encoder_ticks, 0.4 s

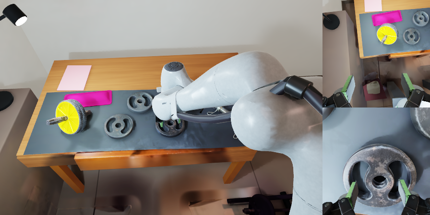R joints 12 35 13 -108 -10 142 18, 572 -36 29, 0 2 -100, 24 -97 -2, 77. L joints 8 -47 21 -130 3 109 27, 347 512 517, 46 -3 -89, -2 -100 2, 88. Camera -2 -2 859, 63 1 -78, 0 -100 -1
2189,2446,2195,816,1930,3660,2255,77,2134,1516,2284,572,2079,3283,2350,88

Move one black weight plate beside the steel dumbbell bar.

2193,2452,2193,830,1917,3647,2254,78,2134,1516,2284,572,2079,3283,2350,88
